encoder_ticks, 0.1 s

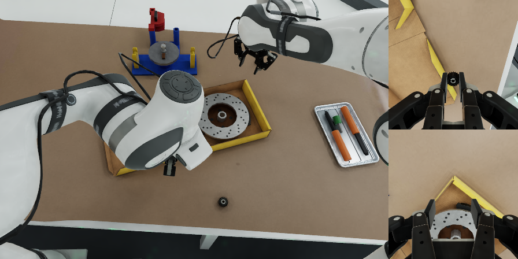R joints 9 22 12 -96 -4 121 55, 631 -174 134, 4 2 -100, -53 -85 -4, 52. L joints -11 -18 -45 -138 -8 123 45, 278 58 142, 4 9 -100, -100 3 -3, 19. Camera -9 7 837, 49 -1 -87, 4 -100 4
2148,2294,2184,951,1999,3425,2676,52,1925,1838,1535,479,1954,3442,2560,19

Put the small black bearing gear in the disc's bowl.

2139,2379,2176,1066,1962,3396,2569,53,1972,2025,1502,602,2083,3456,2556,0
